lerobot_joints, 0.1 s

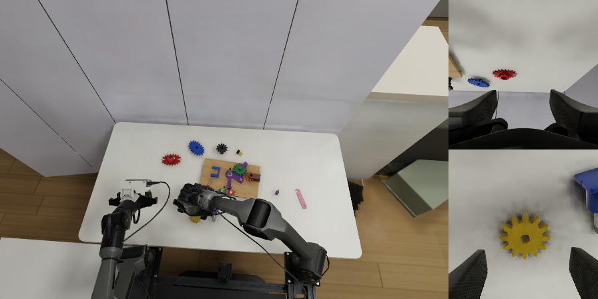R joints 71 136 -107 -3 68 84, 183 121 55, -1 -1 -100, -28 -96 2, 69. L joints 11 43 -23 -6 34 10, 217 324 179, 66 4 -75, -6 100 1, 69. Camera -95 6 1091, 49 0 -87, 3 -100 1
{"right_j1.pos": 70.9, "right_j2.pos": 135.5, "right_j3.pos": -106.9, "right_j4.pos": -3.4, "right_j5.pos": 67.8, "right_j6.pos": 84.2, "right_grip.pos": 69, "left_j1.pos": 11.2, "left_j2.pos": 43.1, "left_j3.pos": -23.4, "left_j4.pos": -6.2, "left_j5.pos": 33.8, "left_j6.pos": 9.9, "left_grip.pos": 69}

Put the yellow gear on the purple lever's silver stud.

{"right_j1.pos": 70.9, "right_j2.pos": 135.0, "right_j3.pos": -106.8, "right_j4.pos": -3.4, "right_j5.pos": 66.6, "right_j6.pos": 84.2, "right_grip.pos": 69, "left_j1.pos": 10.7, "left_j2.pos": 42.6, "left_j3.pos": -23.8, "left_j4.pos": -5.7, "left_j5.pos": 33.1, "left_j6.pos": 9.3, "left_grip.pos": 69}
